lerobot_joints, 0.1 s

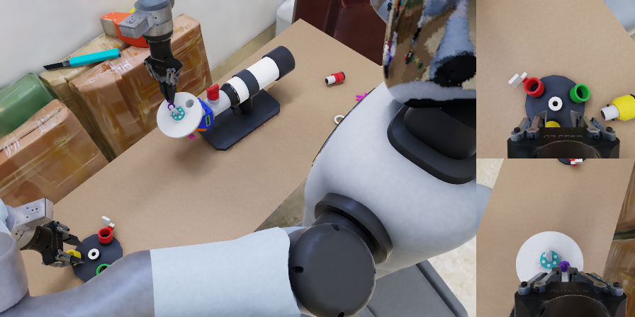R joints -131 -86 81 56 58 -17 -73, 539 32 668, -19 16 -97, 94 30 -14, 11. L joints 127 37 -55 -72 -27 -33 53, 438 423 531, -14 -23 -96, -87 50 0, 40. Camera -15 357 1415, 36 -37 -86, -72 -70 0
{"right_j1.pos": -131.2, "right_j2.pos": -86.3, "right_j3.pos": 80.6, "right_j4.pos": 55.5, "right_j5.pos": 57.8, "right_j6.pos": -17.1, "right_j7.pos": -73.0, "right_grip.pos": 10, "left_j1.pos": 127.0, "left_j2.pos": 37.1, "left_j3.pos": -54.6, "left_j4.pos": -71.8, "left_j5.pos": -27.2, "left_j6.pos": -32.8, "left_j7.pos": 53.4, "left_grip.pos": 38}

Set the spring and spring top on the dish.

{"right_j1.pos": -131.5, "right_j2.pos": -86.5, "right_j3.pos": 80.6, "right_j4.pos": 55.4, "right_j5.pos": 57.8, "right_j6.pos": -17.2, "right_j7.pos": -72.7, "right_grip.pos": 0, "left_j1.pos": 127.0, "left_j2.pos": 37.1, "left_j3.pos": -54.6, "left_j4.pos": -71.8, "left_j5.pos": -27.2, "left_j6.pos": -32.8, "left_j7.pos": 53.4, "left_grip.pos": 38}
